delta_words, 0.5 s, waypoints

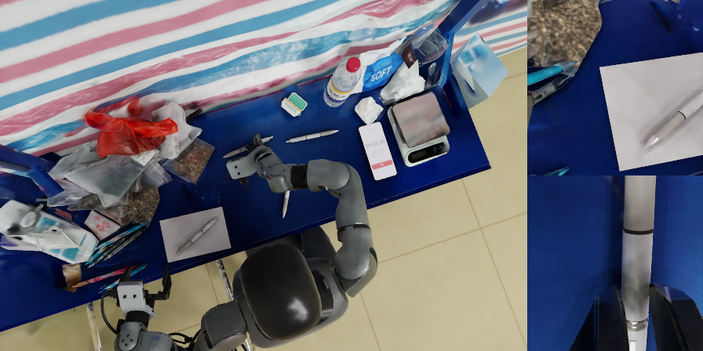R -34 1164 209, -32 85 42, -31 -52 79, 11. L -261 998 -104, 2 58 81, 100 -6 1, 82. Camera 1182, 0 99 11, 100 0 0

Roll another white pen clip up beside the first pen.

R right 7 up 16 near 17 tipnear 8 ccw 17 tipright 3 close 3 L right 0 tipaway 0
